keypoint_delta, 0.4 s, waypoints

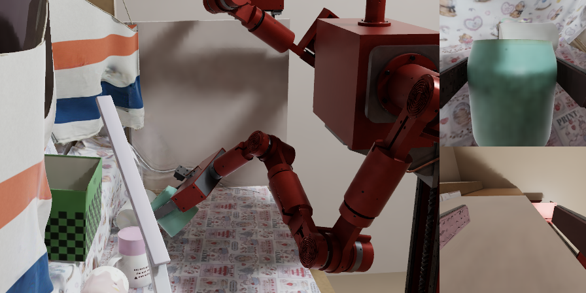R 101 236 1722, 1 100 -1, 100 -1 9, 94. L -123 545 1260, -67 62 42, 39 -19 90, 86. Camera 645, 0 31 95, 100 0 0

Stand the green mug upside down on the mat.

L545533484473445507456418522
